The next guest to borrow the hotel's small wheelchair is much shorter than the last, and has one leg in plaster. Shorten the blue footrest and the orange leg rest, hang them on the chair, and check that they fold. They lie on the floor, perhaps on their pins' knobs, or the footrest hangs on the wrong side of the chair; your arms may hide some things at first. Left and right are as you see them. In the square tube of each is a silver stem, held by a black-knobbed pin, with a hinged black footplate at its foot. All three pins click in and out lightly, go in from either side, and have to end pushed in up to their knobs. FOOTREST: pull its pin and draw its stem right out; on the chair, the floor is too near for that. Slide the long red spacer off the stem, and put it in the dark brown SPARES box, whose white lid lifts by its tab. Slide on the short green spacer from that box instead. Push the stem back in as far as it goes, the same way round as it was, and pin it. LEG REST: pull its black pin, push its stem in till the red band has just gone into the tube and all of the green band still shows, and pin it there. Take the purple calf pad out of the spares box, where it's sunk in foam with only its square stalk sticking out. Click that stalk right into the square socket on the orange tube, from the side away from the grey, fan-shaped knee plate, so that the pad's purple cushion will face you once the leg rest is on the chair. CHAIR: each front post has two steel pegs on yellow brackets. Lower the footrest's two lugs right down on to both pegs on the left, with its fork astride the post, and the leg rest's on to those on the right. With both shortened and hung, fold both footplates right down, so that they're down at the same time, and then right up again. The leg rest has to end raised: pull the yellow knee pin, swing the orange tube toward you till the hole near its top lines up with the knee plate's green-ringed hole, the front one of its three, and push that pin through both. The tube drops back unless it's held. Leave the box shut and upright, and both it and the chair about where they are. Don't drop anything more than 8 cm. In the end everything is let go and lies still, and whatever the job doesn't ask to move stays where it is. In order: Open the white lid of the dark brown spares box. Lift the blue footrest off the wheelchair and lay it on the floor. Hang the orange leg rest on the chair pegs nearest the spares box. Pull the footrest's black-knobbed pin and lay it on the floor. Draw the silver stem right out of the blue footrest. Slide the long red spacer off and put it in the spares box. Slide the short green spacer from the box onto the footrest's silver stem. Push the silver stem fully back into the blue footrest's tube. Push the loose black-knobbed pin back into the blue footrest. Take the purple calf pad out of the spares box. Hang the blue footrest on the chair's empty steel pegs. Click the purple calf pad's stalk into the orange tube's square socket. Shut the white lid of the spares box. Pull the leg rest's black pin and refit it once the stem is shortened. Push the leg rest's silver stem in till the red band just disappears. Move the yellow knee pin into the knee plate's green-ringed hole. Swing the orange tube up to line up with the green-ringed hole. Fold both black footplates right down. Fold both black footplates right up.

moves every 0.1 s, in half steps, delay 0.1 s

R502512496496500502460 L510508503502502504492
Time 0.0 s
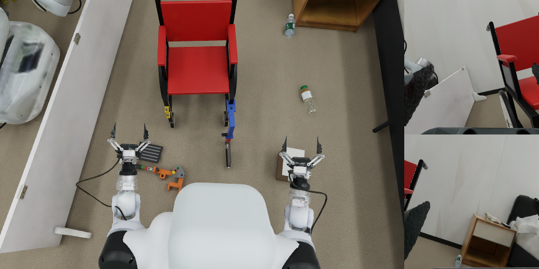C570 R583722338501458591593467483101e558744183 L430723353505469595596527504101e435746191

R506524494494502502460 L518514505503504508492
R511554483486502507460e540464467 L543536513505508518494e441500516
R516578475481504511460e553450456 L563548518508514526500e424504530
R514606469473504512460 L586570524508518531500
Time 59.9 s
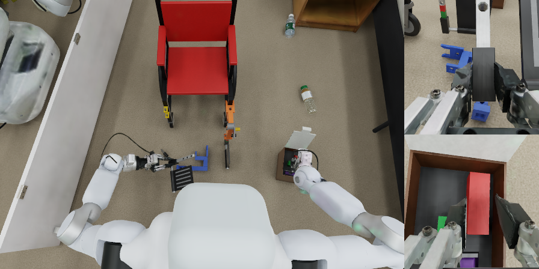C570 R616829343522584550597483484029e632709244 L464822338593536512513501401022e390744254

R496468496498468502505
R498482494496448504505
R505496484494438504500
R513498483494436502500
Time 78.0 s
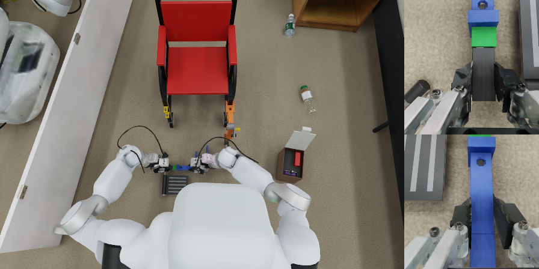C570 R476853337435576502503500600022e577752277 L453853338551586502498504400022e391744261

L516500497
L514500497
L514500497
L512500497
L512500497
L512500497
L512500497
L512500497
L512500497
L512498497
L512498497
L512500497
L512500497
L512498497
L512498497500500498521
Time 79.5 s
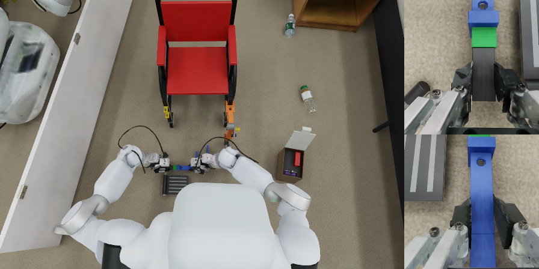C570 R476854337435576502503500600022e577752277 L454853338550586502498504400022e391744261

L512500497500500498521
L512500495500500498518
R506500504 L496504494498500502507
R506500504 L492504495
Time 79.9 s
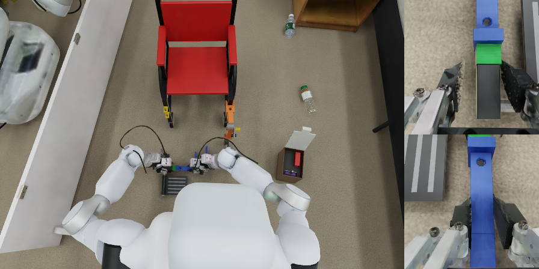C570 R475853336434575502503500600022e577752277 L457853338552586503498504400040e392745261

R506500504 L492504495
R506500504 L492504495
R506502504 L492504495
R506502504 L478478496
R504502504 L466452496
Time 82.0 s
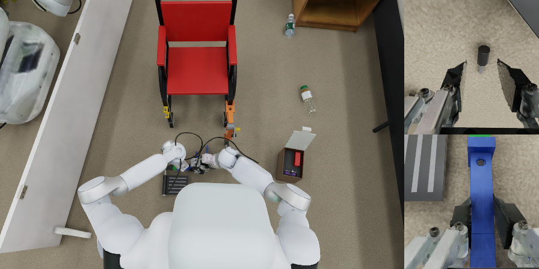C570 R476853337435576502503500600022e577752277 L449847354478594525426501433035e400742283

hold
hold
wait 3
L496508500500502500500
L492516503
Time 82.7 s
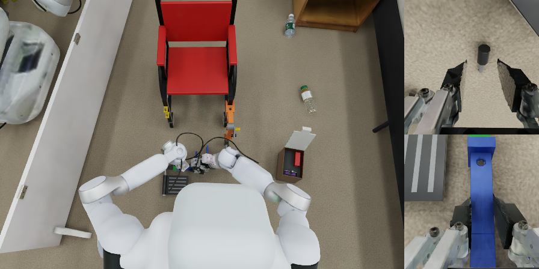C570 R476853337435576502503500600022e577752277 L449847354477594525426500433035e401743284

L482538507500506500500
L477554510500510502500
L474556506500506504500
L482546505
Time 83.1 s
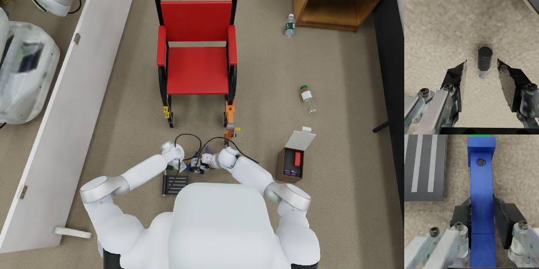C570 R476853337435576502503500600022e577752277 L446855357478594527423501436035e402743284

L492526503500500500465
L496510498498500500465
L497506492498500500475
L499504492498500498486
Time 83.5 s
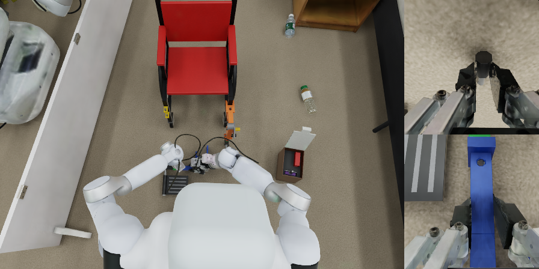C570 R476853337435576502503500600022e577752277 L445858358478593528423500437016e403744284

L499504492498500498486
L499504492498500500486
L499506492
L500506494
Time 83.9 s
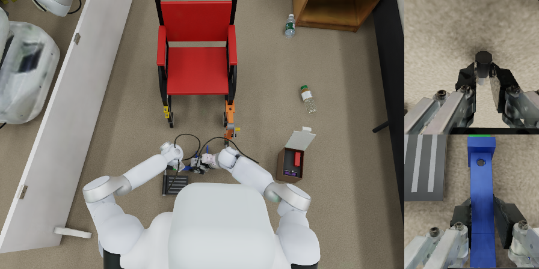C570 R476853337435576502503500600022e577752277 L445858358478594527423500436016e403744284

L500504494
L500504494
L500504494
L500504494
L500506494
L500504494
L500504494
L500504494
L500504494
L500504494
L500504494
L500504494
L500504494
L500484494
L500464496
L504448504502498496490
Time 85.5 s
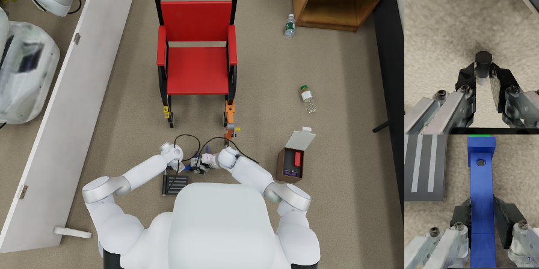C570 R476853337435576502503500600022e577752277 L444857356477594526423499436016e402744283

L511442511503494490490
L516446505500482478490
L524450496496474466490
L529454490495468456490
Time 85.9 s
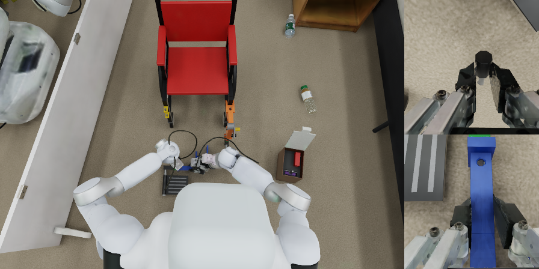C570 R476853337435576502503500600022e577752277 L446848354486597522429506430016e396741281

L529454490497464454490
L529456488495462454490
L531456488495462452490
L527456490495462452490
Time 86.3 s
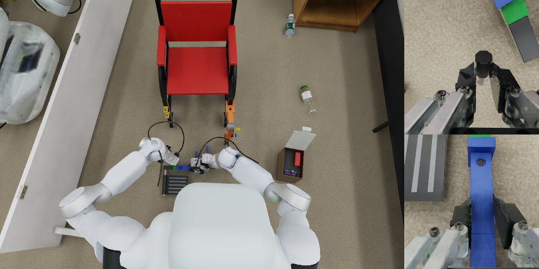C570 R476853337435576502503500600022e577752277 L453841349514598516454521414016e388738271

L523458486493462454490
L525462488495462452490
L525464488495462452490
L523474482493462452490
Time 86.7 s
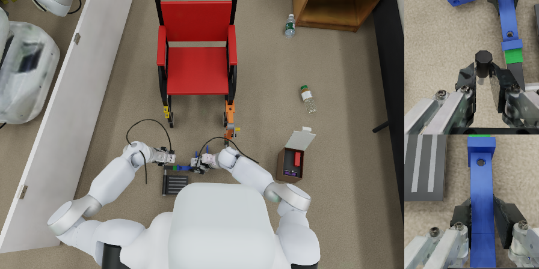C570 R476853337435576502503500600022e577752277 L459834345543588518489525404016e384738259

L527476484492460450490e507516423
L523486482490458451490e518522418
L525490480490458449490
L521496482493460452490
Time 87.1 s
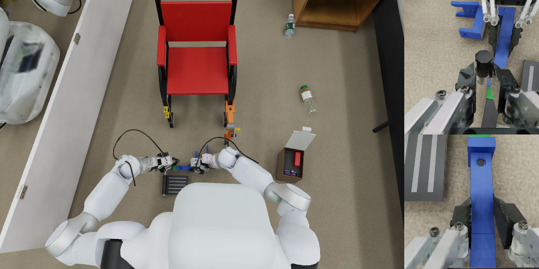C570 R476853337435576502503500600022e577752277 L466829341566569529525516404016e385740244

L519504483493462456490
L509522491494476472490
L498538498497490488490
L495528508
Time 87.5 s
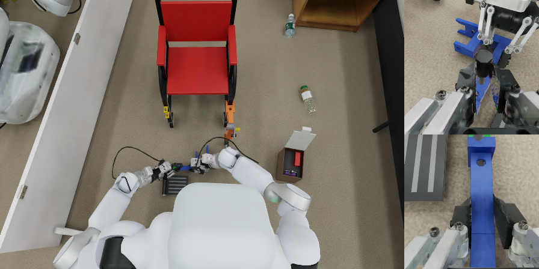C570 R476853337435576502503500600022e577752277 L470831336575553540546502411016e390744233

L498520506
L499508508
L499500508
L501496508
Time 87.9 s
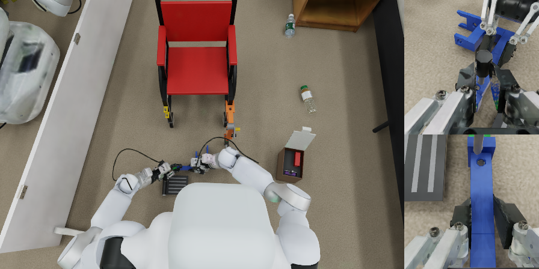C570 R476853337435576502503500600022e577752277 L469836337575552541547501412016e393746234

L501494508
L501494508
L501494508
L501494508
L501496508
L500496506
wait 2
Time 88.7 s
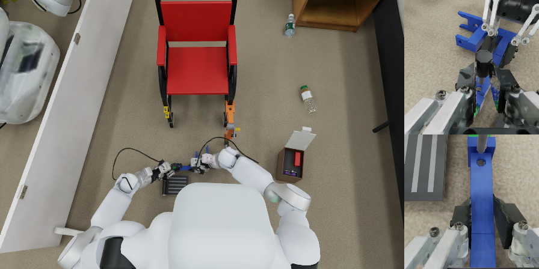C570 R476853337435576502503500600022e577752277 L469835337575552541547502412016e393746235

hold
L500504502500512502490
L500508502500526502490
L494510506500532504490
L490514505498530504490
L494514502498530504490
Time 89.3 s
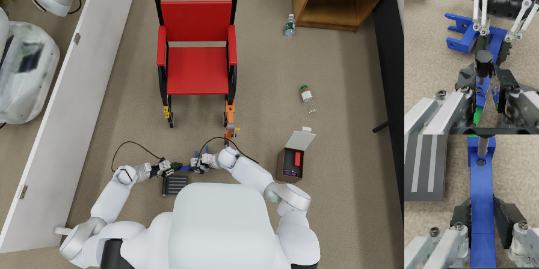C570 R476853337435576502503500600022e577752277 L470836337581553527530502405016e393747243

L494516502498532504490
L496510504498518502490
L496506506
L498506496
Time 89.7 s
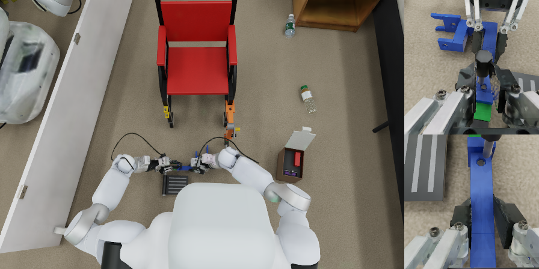C570 R476853337435576502503500600022e577752277 L469838338583554513514502401016e394748254

L500502496
hold
hold
hold
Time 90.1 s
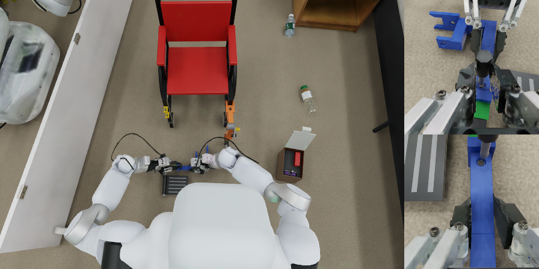C570 R476853337435576502503500600022e577752277 L469838338583554513514501401016e394748254

hold
L500506498502500500490
L500508494504500500490
L500514494
L500516496
L500514502
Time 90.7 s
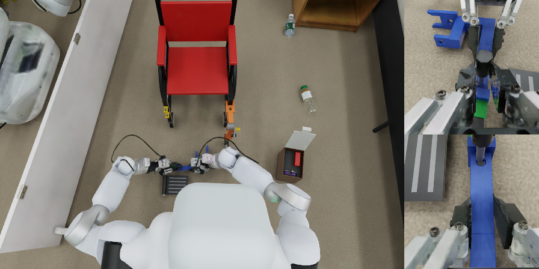C570 R476853337435576502503500600022e577752277 L469840337583554514514503401016e394748253

L500514502
L498526500
L498538500
L494534498
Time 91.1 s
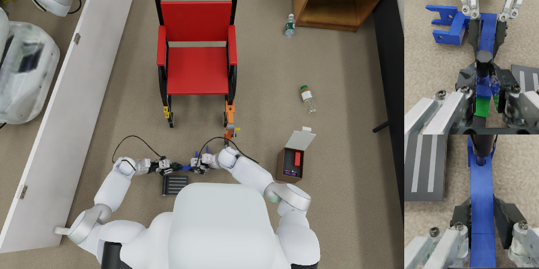C570 R476853337435576502503500600022e577752277 L469843337583554514514503401016e396749255

L492526499
L490522499
L486522497
L488516497
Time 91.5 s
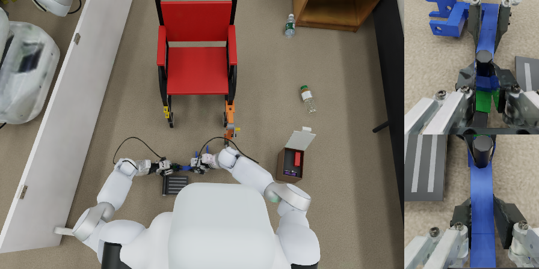C570 R476853337435576502503500600022e577752277 L469847337584553514514504401016e399751257

L488514495
L488512495
L488512497
L488512497
L488512495
L488512495
L488512497
L488512497
L488512497
L488512497
L488510497
L488510495
L488512497
L488512497
R498502500 L490508497498498502520
R498504500500500498490 L494506498500500502520
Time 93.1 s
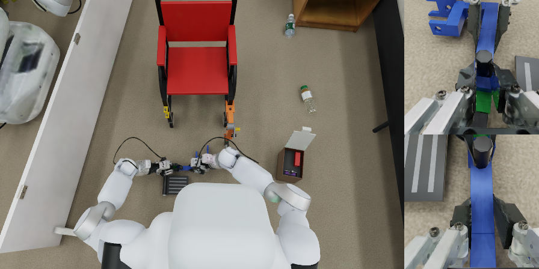C570 R476854337435576502503500600022e577752277 L469848337584553514514504401016e400751257

R500506500 L498502498500500500517
R502508500 L502498500500500500506
R504508502500500496521 L490476499
R506508502500500496521 L476452498
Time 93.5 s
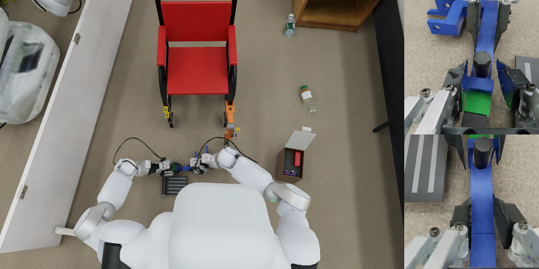C570 R475853337435576502503500600022e577751277 L469848337584553513514503401034e399751257

R518482501500500496518 L470444500504502502500
R534462498500502496506 L480444499506506504500
R542446501 L500456498511512509540
R544442497502504498500 L510466503515518517540
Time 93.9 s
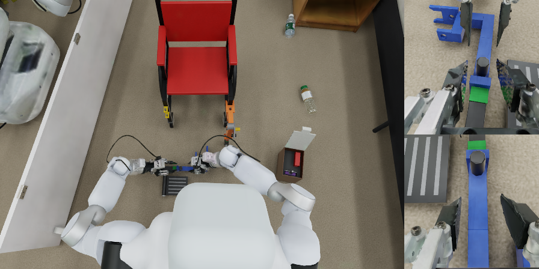C570 R478847337435576502503500600041e582750276 L464838336582555513511506401038e392746253

R557438490500516496483 L522472504520524521540
R575436481498526494483 L528474504522526523531
R582434472496530496487 L529474508524526522520
R584430472498532496500 L530474506524528522510
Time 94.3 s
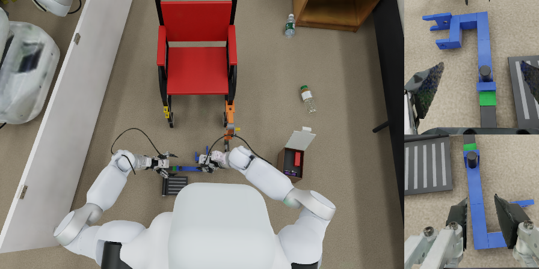C570 R489832335437577509516501599027e597746267 L467834336574566508493519402086e388743254

R586432472498534496500 L529478508524528524500
R584430470498534496500 L531480508524528524500
R586432470496534494500 L532484506524528524500
R586432472496534494500 L530488506524530526500
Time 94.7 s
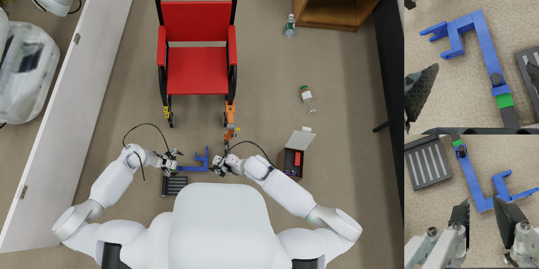C570 R505816330441578522539503592025e611739251 L471831337562578506470531410092e387741257

R592442475498534494500 L532494506526532526500
R599454477498536494500 L537496507526532526500
R609476478496538494500e552428436 L536502503526532528500
R615490480495540492500 L536504505528532530500
